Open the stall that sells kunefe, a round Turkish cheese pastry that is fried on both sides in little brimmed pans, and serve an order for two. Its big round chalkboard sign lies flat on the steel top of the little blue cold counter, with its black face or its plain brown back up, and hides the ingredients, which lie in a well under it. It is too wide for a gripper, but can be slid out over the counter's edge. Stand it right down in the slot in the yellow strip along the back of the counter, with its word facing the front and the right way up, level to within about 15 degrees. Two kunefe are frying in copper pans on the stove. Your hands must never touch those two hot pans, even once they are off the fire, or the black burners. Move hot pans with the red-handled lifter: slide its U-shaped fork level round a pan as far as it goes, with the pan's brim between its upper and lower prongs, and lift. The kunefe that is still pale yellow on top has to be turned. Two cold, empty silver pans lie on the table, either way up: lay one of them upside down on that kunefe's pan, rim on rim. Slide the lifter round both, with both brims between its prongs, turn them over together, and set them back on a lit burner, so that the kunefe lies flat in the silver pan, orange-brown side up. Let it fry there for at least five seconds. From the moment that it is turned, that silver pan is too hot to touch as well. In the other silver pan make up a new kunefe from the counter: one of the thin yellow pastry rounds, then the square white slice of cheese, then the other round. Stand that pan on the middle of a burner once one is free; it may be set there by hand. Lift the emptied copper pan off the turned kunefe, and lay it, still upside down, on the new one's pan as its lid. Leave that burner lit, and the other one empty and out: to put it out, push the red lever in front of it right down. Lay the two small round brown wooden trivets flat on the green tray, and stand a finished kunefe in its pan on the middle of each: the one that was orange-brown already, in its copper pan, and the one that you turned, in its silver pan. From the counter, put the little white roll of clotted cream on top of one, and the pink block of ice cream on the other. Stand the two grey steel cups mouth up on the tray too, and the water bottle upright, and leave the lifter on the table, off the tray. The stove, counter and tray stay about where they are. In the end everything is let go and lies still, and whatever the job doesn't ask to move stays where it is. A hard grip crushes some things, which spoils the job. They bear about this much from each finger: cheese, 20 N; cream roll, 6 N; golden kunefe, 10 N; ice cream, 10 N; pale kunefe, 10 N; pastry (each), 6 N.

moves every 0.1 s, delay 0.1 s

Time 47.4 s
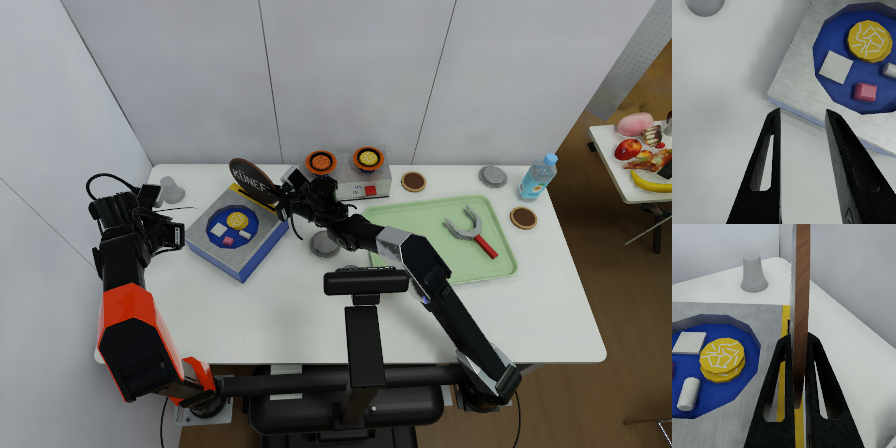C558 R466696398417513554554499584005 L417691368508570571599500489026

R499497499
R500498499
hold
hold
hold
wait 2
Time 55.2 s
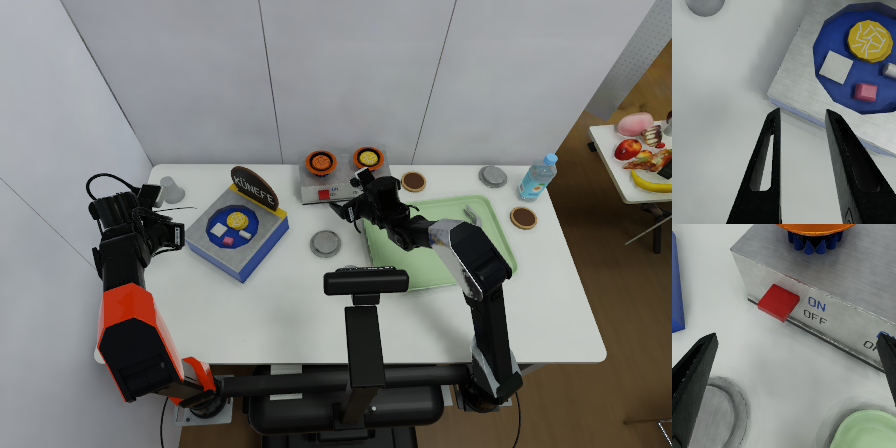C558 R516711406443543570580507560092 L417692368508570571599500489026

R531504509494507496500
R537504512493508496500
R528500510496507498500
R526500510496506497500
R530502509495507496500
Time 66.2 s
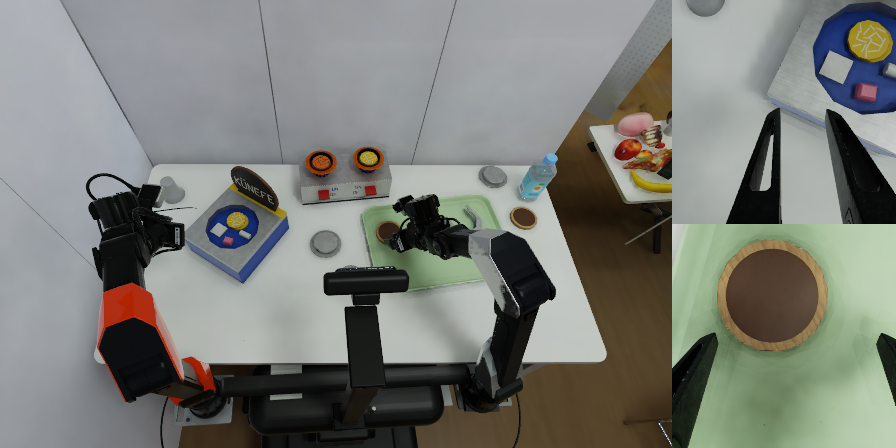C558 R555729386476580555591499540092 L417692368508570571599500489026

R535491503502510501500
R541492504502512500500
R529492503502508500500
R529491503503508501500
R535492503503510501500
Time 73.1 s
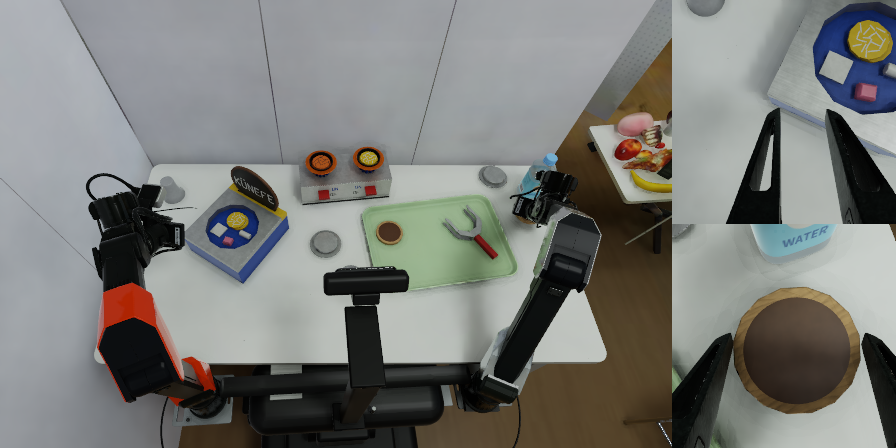C558 R643728406525578558592499462074 L417692368508570571599500489026

hold
hold
R486497494500496500490
R472496488500492500490
R462494485500489500490
R473494490501492500490
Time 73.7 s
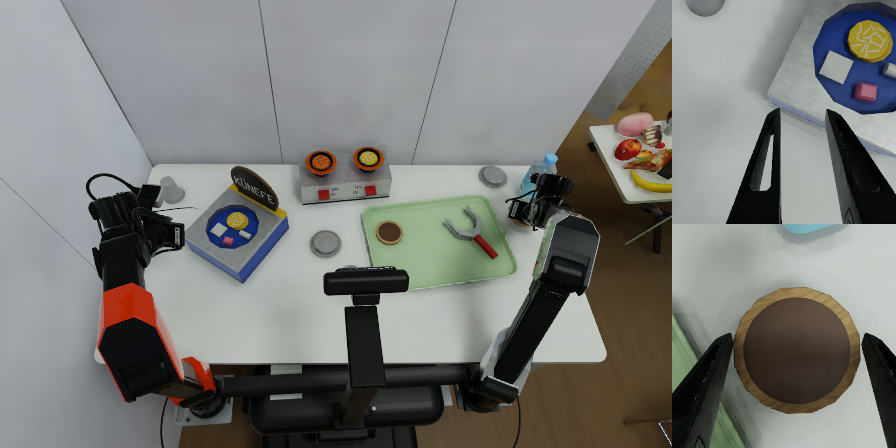C558 R635727402520578559595499469074 L417692368508570571599500489026

R474495490501492500490
R469496488500491500490
R462495485500489500490
R472494490501492500490
R474495489501492500490
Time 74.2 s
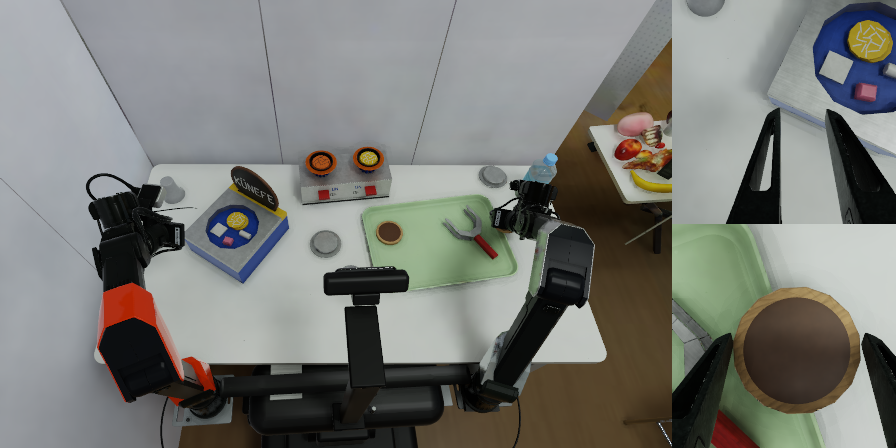C558 R621726396512578561598499483074 L417692368508570571599500489026

R469497487500491500490
R462497485500489500490
R473497490501492500490
R474497489501492500490
R469498487500490500490
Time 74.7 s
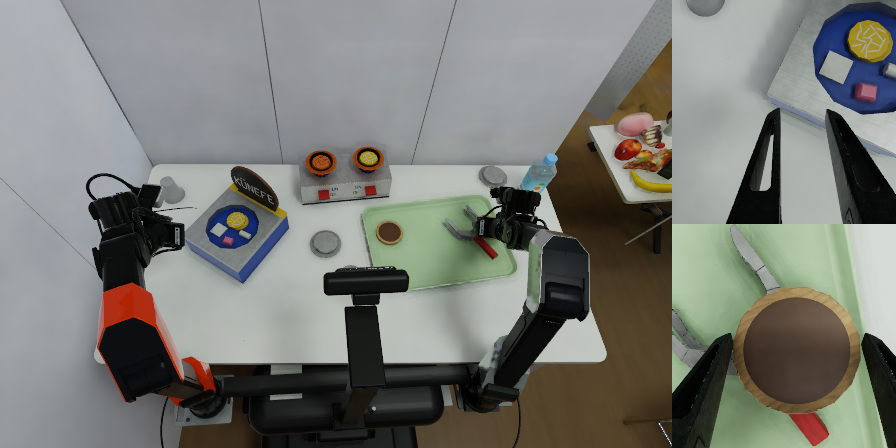C558 R609725390504578562600499496074 L417692368508570571599500489026

R461498484500488500490
R473498489501492500490
R474499489501492500490
R469500487500491500490
R462500484500489500490
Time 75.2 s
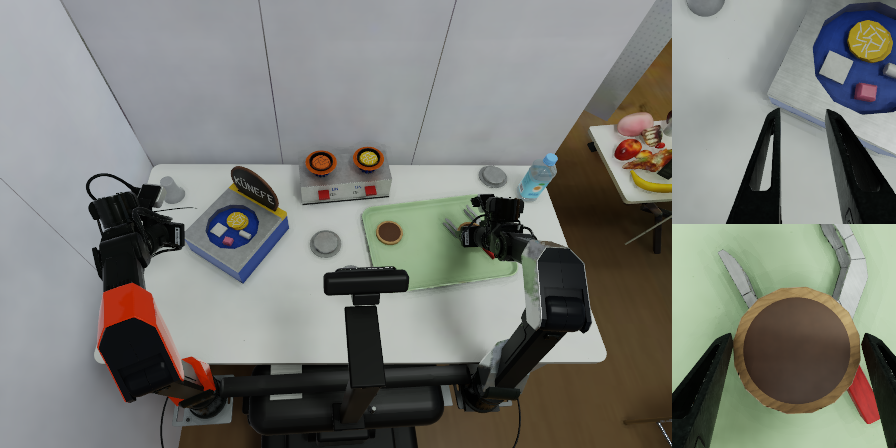C558 R594725384494579561599499512074 L417692368508570571599500489026

R474499489500492501490
R475500489500492500490
R470501487500491500490
R462502484500489500490
R474500489501493500490
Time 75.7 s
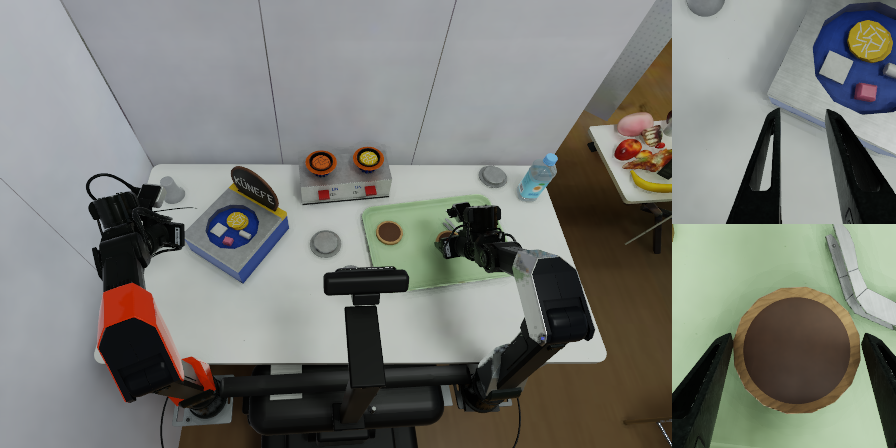C558 R579725377484579559596499527074 L417692368508570571599500489026

R474501489501492500490
R470502487500491500490
R463503484500489501490
R475502489500492501490
R475502488500492500490
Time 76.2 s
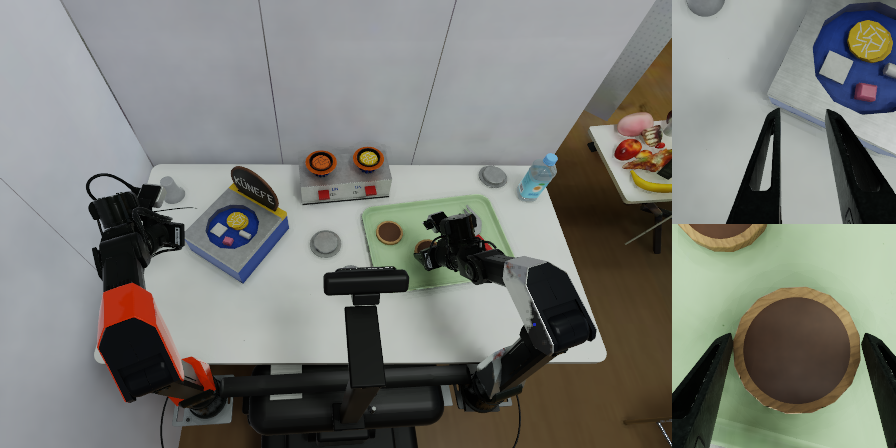C558 R565727371475579556591500541074 L417692368508570571599500489026

R470503487500491500490
R465504485500490500490
R476504489500493500490
R481507491500494500490
R484510493500495500490
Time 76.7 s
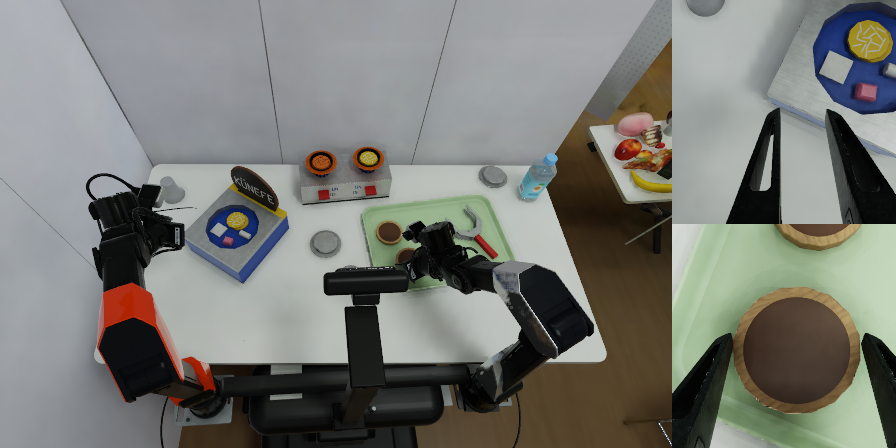C558 R554728366469578554586499551074 L417692368508570571599500489026

R485511493499495500490
R489509494499497500490
R492506496
R496507497
R498508499
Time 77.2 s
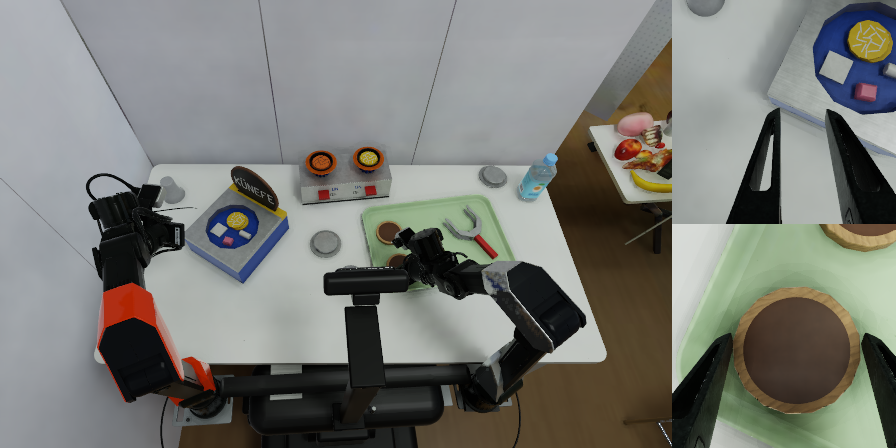C558 R549731364466578552583500555074 L417692368508570571599500489026

R500510499
R499509499
R499508498
R499508499
R500505499500499500519
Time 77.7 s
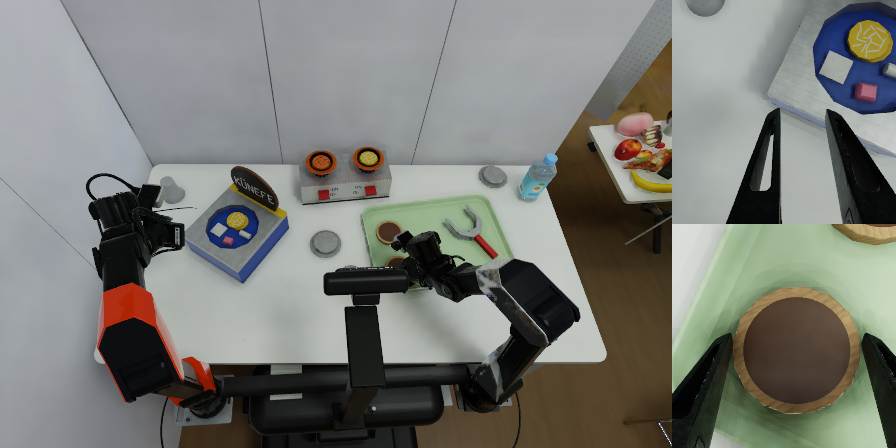C558 R548734364466578552583500555074 L417692368508570571599500489026

R500503499499499500519
R501502499499499500515
hold
hold
hold
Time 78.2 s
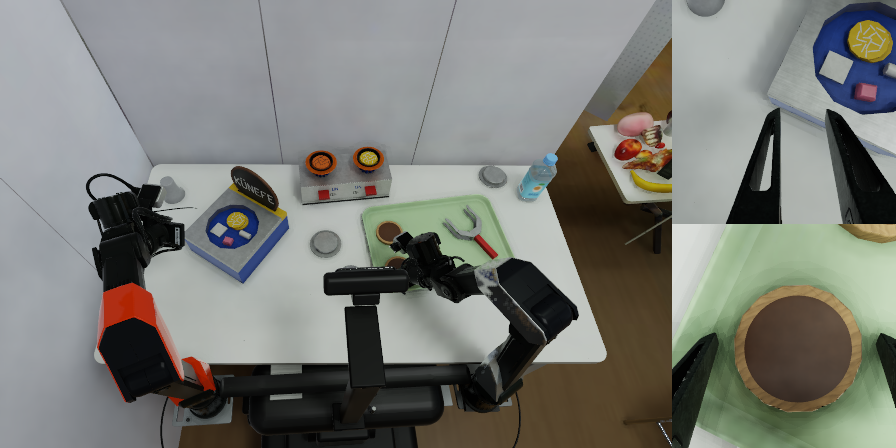C558 R548735364465579551583500556091 L417692368508570571599500489026

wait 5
R504488491
R508476483
R499464479503496501500
R487461480505493503500
R471463478505488504492
R462464476505485505492
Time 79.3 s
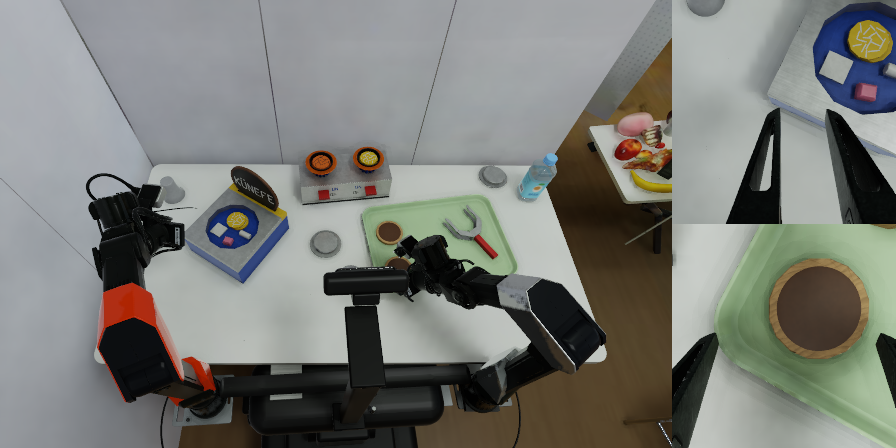C558 R546723354461578548577500563089 L417692368508570571599500489026

R457465476505483505495
R458466477505484505500
R467477484504488504500
R478487491503493502500
R486494496502496501500
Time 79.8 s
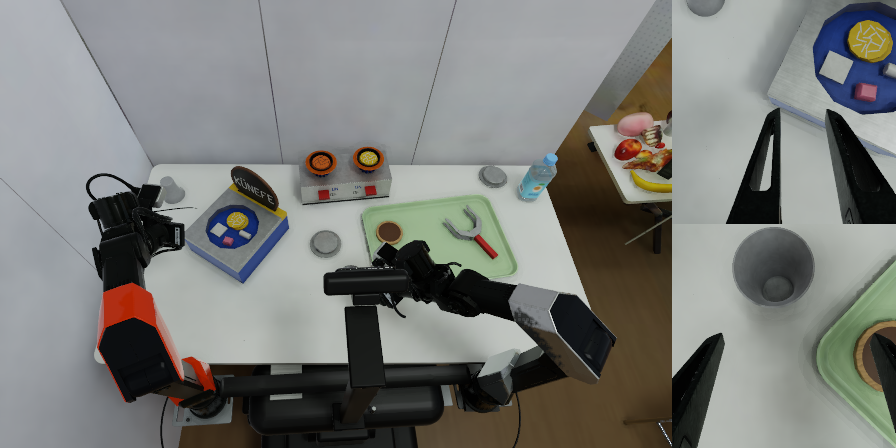C558 R530711345446572543562500579084 L417692368508570571599500489026

R488496497501496501500
R492497498
R493499500
R493502501
R493504503
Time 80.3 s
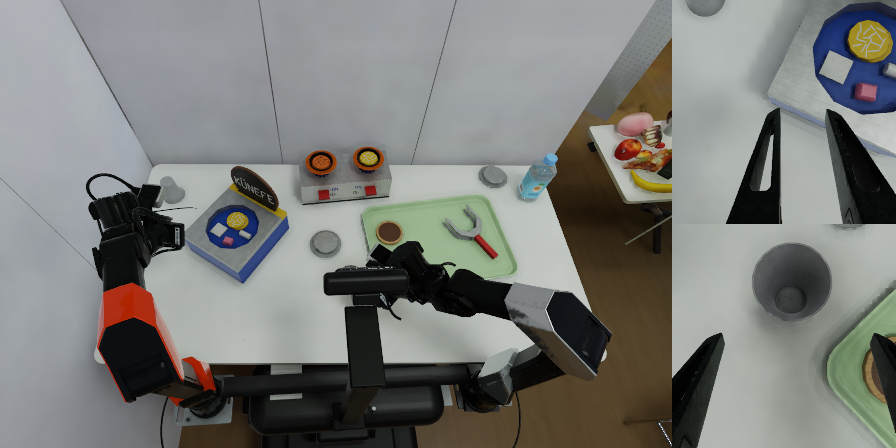C558 R527711344444572542559499581084 L417692368508570571599500489026

R495503502
R496502501
R496502501
R497501501
R498500500
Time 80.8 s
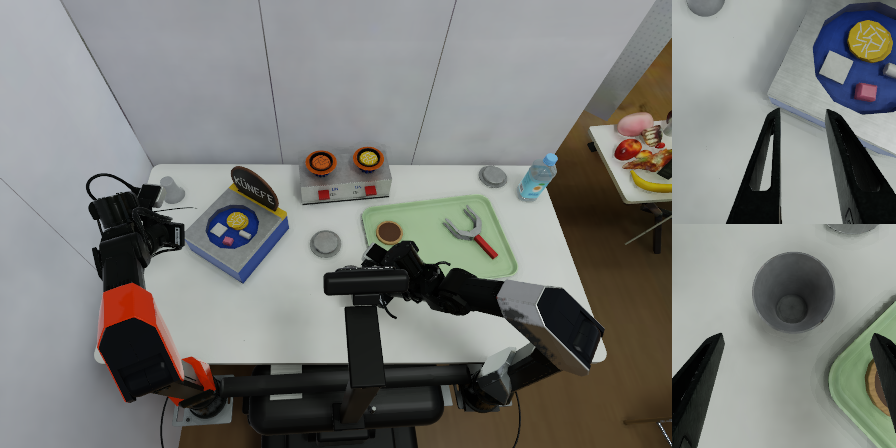C558 R525712345444572542559499581084 L417692368508570571599500489026

hold
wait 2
R490509506
R481519512
R480524512
R483523509
